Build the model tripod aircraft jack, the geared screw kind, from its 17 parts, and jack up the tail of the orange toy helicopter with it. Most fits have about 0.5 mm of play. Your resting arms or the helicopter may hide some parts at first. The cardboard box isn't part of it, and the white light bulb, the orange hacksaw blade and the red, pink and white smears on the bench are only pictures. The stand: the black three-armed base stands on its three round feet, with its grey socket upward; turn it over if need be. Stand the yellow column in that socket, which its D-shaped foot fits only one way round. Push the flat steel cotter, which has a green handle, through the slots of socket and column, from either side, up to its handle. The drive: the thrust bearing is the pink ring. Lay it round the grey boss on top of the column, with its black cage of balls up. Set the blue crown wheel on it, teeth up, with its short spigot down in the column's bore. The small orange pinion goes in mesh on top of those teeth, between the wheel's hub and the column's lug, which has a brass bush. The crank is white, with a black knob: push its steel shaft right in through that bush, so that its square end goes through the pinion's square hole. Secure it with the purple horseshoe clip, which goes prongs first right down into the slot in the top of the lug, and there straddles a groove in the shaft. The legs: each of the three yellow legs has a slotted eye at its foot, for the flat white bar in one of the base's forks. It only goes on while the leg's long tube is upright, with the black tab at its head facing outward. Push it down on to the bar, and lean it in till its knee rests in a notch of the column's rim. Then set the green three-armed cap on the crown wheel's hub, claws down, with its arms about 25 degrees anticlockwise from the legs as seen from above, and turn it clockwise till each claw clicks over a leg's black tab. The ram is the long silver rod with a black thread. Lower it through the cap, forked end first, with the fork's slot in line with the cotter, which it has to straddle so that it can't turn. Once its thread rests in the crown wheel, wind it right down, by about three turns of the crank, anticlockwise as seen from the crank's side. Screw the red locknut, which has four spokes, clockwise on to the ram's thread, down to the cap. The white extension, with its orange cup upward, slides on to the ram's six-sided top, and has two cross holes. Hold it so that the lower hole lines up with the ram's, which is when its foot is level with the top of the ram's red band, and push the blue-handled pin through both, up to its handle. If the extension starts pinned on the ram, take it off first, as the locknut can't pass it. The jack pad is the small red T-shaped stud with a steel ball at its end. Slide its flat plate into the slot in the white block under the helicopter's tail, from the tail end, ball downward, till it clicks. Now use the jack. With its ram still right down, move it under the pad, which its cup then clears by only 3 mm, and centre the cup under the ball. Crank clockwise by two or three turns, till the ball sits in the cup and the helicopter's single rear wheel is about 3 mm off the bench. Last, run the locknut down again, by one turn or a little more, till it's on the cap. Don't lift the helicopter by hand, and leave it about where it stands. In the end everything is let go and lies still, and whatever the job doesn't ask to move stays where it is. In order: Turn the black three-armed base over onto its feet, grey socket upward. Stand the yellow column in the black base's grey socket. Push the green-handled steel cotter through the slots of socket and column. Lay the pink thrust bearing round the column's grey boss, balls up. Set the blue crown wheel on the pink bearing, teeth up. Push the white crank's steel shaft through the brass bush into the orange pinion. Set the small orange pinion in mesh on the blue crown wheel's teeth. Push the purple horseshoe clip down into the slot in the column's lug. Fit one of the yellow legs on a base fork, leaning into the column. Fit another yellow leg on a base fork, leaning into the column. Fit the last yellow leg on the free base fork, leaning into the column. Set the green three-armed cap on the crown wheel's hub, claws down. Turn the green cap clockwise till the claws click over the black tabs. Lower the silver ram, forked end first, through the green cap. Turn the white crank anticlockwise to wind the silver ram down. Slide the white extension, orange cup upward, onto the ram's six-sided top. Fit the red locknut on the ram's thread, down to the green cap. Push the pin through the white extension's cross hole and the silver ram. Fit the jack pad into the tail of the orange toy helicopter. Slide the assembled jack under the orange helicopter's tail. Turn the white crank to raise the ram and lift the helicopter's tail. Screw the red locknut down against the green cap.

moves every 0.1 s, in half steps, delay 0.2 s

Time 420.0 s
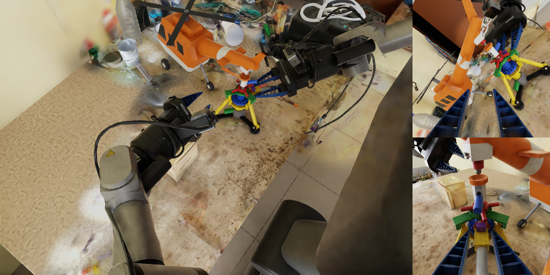C561 R537654374408534480479501598033e632576362 L499636354557517580551570449037e484593244

R615490537508502482500
R623508546514502471500
R565534534514502474500e516472500
R502556517511502479500e496514498
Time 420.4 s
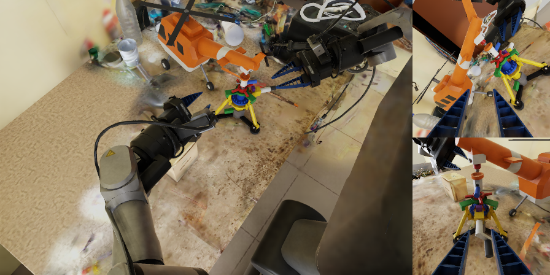C561 R551649378409537481480500598033e638568362 L499636354557517580551570449037e484593244

R483536507506502492500
R493510504
R504506502
R504506502
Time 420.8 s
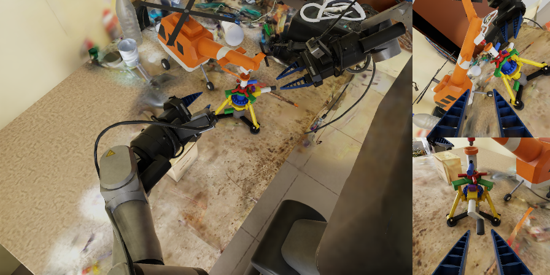C561 R557656382414549485480495598033e639566362 L499636354557517580551570449037e484593244

R504506502
R504506502
R504506502
R504506502
R503504500
R503504500
R503504500
R503504500
R503504500
R503502500
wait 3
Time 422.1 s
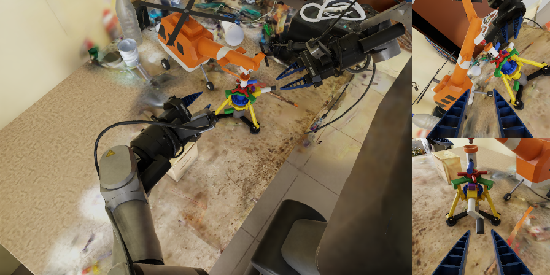C561 R557656383415550485480495598033e638566362 L499636354557517580551570449037e484593244

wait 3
R482514497
R463528495
R458524495
R466514498
R482506500500500500467
R492502499500500500467
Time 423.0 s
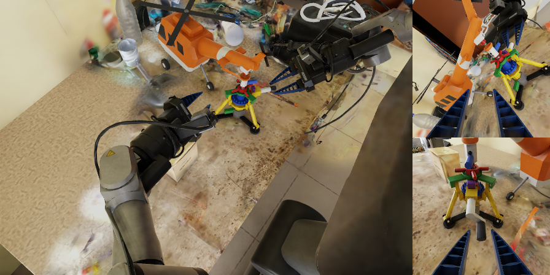C561 R552661381415550485480495598033e636570362 L499636354557517580551570449037e484593244

R497500500500500500480
R497500500500500500487
R497500500500500500487
R497498500500500500487
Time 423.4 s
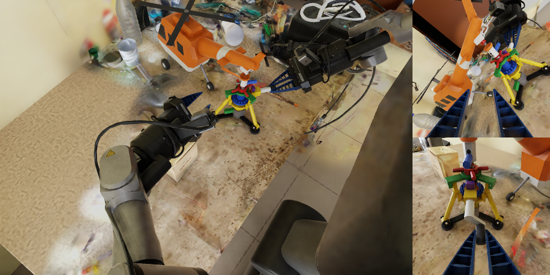C561 R551662381415551486480495598014e635571363 L499636354557517580551570449037e484593244

hold
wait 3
R500504494
R501508489
R504510475
